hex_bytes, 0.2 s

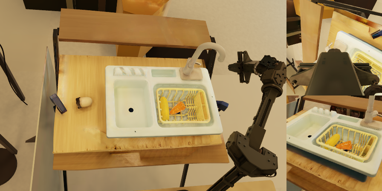R 401 584 449, -30 78 55, 29 62 -73, 0. Camera 770, 16 87 47, 98 -18 0

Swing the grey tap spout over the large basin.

82E75A81E8CA7E278CFFF
